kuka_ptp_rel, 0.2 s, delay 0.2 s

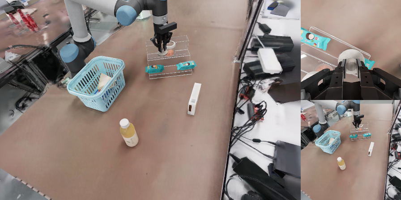R joints -175 -77 96 -109 -90 41, 554 180 226, 0 0 -100, -60 -80 0, 20. Camera 875 -595 759, -33 56 -76, 91 39 -11

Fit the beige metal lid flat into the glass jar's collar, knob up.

PTP_REL {A1 6.97, A2 3.42, A3 -4.64, A4 1.23, A5 0.00, A6 6.94}
GRIP(0.1)
